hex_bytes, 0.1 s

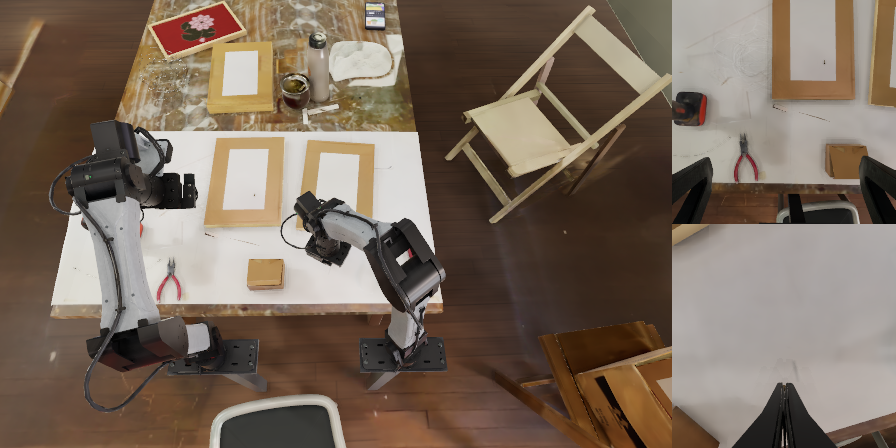R -7 959 399, -1 100 1, 90 1 -45, 3. L -333 683 429, 0 88 47, 100 -2 4, 98. Camera 1002, 1 88 47, 100 -2 0

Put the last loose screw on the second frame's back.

88179E7AE83881F7DDFFF800800800800800800000
